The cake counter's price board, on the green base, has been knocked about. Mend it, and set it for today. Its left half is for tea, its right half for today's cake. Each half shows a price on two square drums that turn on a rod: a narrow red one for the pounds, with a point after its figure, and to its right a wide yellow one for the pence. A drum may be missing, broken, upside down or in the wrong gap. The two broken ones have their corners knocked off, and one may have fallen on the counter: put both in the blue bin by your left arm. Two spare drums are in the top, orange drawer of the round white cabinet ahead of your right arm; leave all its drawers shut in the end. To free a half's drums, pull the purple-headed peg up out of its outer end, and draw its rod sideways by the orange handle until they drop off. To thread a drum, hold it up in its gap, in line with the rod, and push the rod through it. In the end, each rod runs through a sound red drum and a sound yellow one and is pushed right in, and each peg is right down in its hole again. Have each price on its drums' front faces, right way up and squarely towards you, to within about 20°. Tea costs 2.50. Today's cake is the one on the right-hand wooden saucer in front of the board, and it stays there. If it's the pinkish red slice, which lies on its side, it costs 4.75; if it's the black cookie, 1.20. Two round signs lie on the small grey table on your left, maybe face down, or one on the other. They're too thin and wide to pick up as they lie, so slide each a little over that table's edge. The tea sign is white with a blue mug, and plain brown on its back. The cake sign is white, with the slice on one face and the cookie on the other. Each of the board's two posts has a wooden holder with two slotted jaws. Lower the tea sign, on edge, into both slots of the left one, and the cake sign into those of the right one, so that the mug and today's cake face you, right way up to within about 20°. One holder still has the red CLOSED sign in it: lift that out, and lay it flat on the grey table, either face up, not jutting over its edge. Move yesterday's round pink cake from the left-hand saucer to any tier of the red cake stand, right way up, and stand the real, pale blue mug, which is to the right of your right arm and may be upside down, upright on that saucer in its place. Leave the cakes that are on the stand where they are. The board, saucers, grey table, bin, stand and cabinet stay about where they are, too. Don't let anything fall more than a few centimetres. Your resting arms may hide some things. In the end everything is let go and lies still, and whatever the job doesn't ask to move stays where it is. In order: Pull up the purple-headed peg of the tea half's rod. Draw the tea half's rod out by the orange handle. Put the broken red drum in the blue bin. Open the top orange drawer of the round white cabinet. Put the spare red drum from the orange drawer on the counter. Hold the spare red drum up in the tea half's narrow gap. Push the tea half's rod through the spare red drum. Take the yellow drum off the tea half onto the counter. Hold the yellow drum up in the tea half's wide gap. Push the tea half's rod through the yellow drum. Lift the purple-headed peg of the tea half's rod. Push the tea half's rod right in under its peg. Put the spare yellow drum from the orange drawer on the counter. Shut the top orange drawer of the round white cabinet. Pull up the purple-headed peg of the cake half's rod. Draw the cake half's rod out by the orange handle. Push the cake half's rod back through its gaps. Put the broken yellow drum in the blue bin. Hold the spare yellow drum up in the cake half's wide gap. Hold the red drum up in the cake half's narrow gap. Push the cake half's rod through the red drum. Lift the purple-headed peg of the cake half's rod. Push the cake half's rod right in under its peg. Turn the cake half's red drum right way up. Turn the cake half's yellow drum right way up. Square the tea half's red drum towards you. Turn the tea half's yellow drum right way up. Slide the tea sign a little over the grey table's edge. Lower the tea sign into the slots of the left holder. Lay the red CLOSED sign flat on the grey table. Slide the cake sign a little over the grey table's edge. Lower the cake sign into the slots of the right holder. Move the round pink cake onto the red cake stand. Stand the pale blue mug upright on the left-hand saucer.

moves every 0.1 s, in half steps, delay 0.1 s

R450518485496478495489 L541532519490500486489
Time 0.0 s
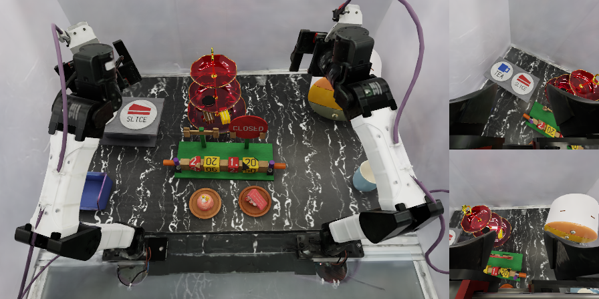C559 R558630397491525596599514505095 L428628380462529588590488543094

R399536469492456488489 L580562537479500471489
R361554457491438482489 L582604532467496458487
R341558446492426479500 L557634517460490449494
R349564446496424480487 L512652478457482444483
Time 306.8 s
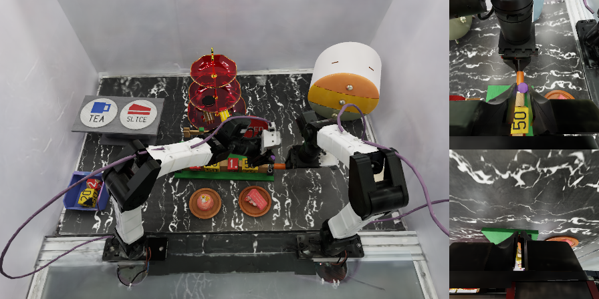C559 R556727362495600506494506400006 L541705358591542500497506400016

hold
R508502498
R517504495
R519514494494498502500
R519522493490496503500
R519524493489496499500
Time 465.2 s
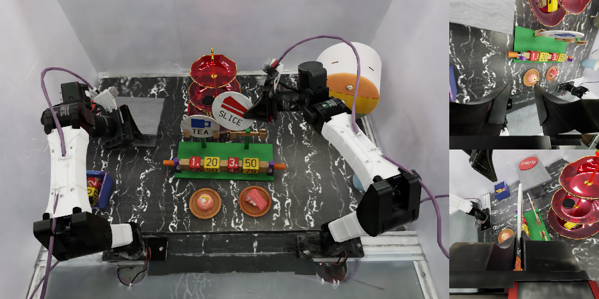C559 R515662375406528520525518595004 L433678358527584547593465509045

R556554521563460452498 L333568463492486581500
R554558522545468462498 L372540481500492556500
R552562522530474468498 L417514495505500538500
R537562512510484478498 L466492504507508523500
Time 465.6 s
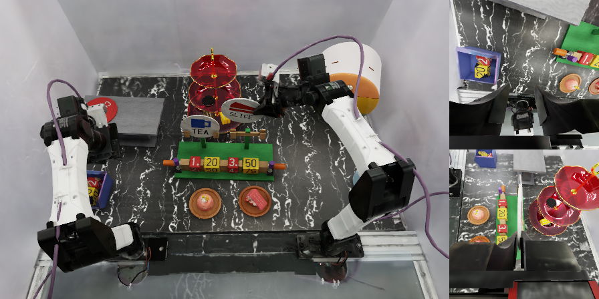C559 R522669381410542515509485598004 L414688353497591542598494519045

R524560503496490487498 L485486504509508516500
R513540494490494495498 L492488500505506511500
R508524491489496499498 L493488498505506509500
R508516491490498501498 L497490497504504507500
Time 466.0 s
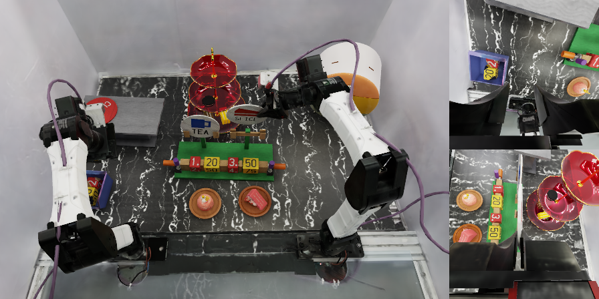C559 R524675382413547512504482598004 L412687353494590544599499516045

R508512491488500501498 L499494498
R508512491488500501498
R507512490488500501498
R506510492490500501498
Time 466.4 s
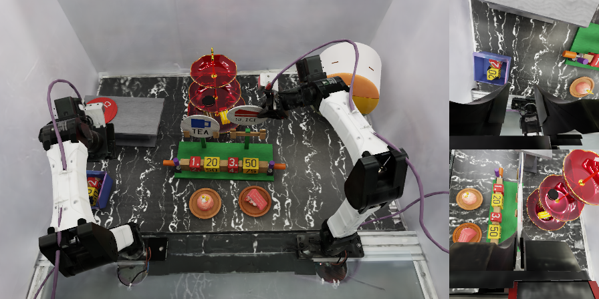C559 R525676382413548512504483599004 L412686353493589546599501515045

R502504491492500502498
R498500492495498504498
R498498494
R498498494
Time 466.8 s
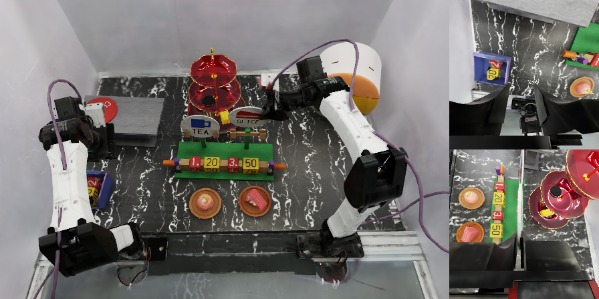C559 R525677382413548510504486599004 L412686353493589546599501514045

hold
hold
hold
hold
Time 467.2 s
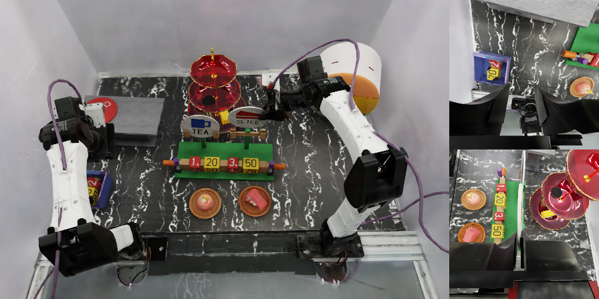C559 R525676381412547510504487599004 L412686353493589546599501514045

hold
R501510502498502499498
R501516502495502497498
R501522504493502498498
R501520504
R501522504493502498498
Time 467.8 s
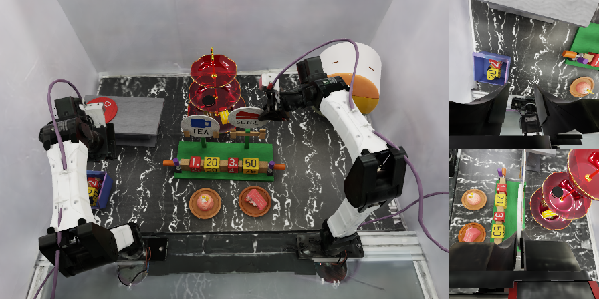C559 R525678381412547509504488599004 L412686353493589546599501514045

R503522503493502498498
R503524503493502498498
R503524503493502498498
R503518503
